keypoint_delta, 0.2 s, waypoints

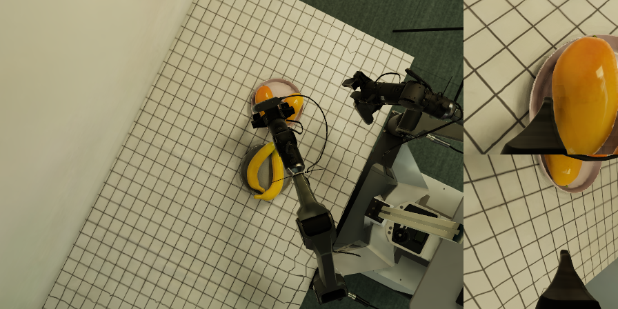R 364 1244 276, -50 83 27, -60 -55 58, 46. L 122 1374 241, -15 79 60, 94 -8 34, 72. Camera 1435, 0 100 6, 100 0 0

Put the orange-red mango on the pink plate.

R500500500502502497497497503 L502461485510495509486498499
